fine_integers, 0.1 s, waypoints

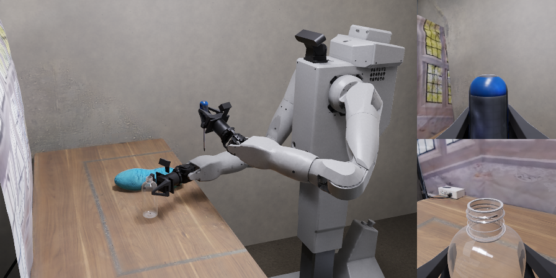R 821 34 140, 87 49 0, 49 -87 1, 61. L 577 -11 433, 38 -81 46, -91 -42 0, 34. Base. Camera 1111 1710 968, -29 -89 -34, -95 31 0
82128,3362,14039,-19330,-5244,-19373,6122,57695,-1062,43323,10816,-6903,17741,3380,0,0,0

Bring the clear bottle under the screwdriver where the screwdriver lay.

78692,2201,14572,-19331,-5286,-19347,5324,58014,-1406,43028,10646,-7055,17539,2102,-3,13,-3
